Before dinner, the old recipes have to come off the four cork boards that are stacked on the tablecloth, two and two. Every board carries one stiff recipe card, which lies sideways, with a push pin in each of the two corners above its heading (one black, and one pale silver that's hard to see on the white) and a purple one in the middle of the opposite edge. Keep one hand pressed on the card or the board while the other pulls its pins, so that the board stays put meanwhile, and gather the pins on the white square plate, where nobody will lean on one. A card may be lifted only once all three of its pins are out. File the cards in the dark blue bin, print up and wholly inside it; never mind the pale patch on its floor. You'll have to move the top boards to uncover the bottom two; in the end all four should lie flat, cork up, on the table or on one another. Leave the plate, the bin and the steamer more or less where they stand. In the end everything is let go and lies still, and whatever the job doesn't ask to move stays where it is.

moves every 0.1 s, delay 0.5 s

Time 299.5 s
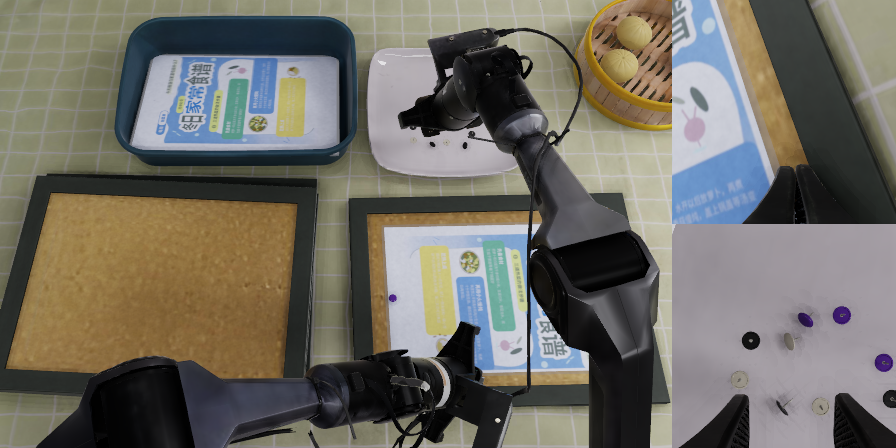C566 R534702380490594534596500527035 L545713291555581519468542415000

R487502468496495499500 L496507499
R486503461495494499500 L496507499
R487502470496496499500 L496507499
R490504470496496499500 L496507499
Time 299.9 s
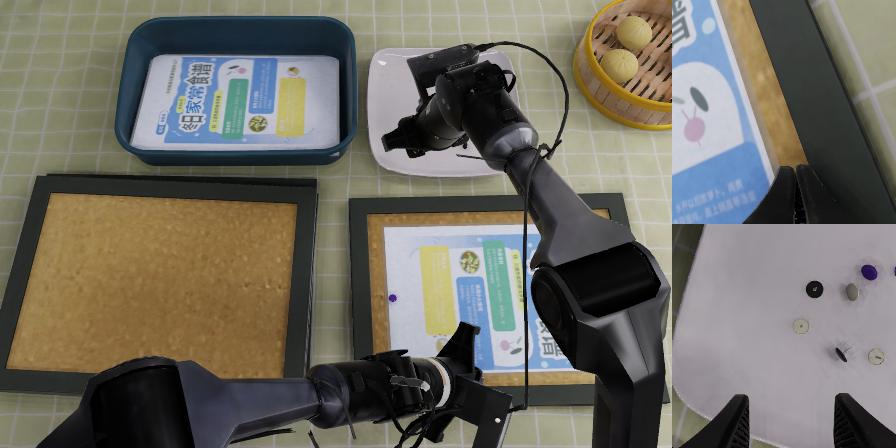C566 R527700370489595530594500534035 L545713291555581519468542415000

R491506466496495499500 L496507499
R491508459495494498500 L496507499
R493506470496496499500 L496507499
R494506470496496498500 L496507499
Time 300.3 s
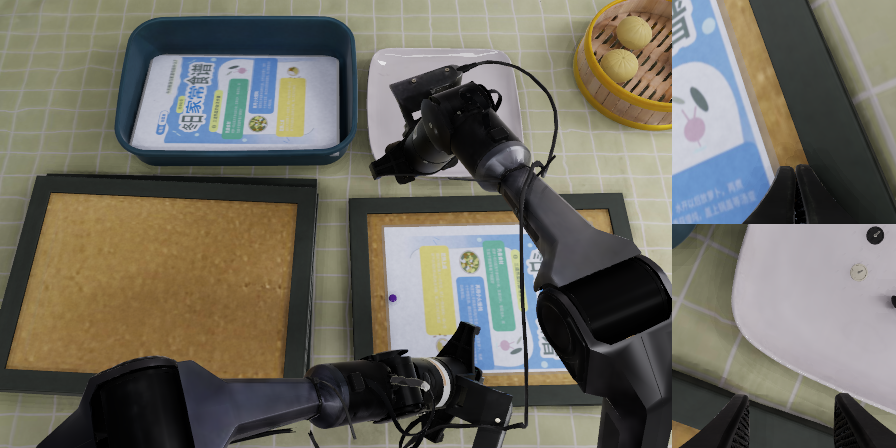C566 R523701360489596526592500540035 L545713291555581519468542415000

R496508466495496498500 L496507499
R496510459494495497500 L495507499
R497508470495496498500 L496507499
R499509470496496498500 L496507499
